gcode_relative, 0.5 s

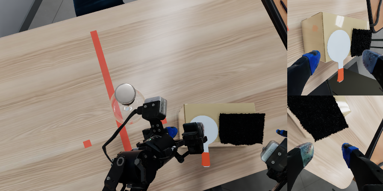R 151 -327 132, 70 2 -71, 53 -69 50, 41. L 231 -148 153, 29 -70 -66, -26 -72 65, 63. Camera 132 -14 817, 29 -9 -95, -29 -96 0

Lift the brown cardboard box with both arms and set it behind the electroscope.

T1 G91 G1 X6.5 Y2.3 Z-50.3 A0.0 B0.0 C0.0 S40.5
T2 G91 G1 X-0.8 Y-8.1 Z-26.3 A0.1 B0.0 C-0.1 S61.8
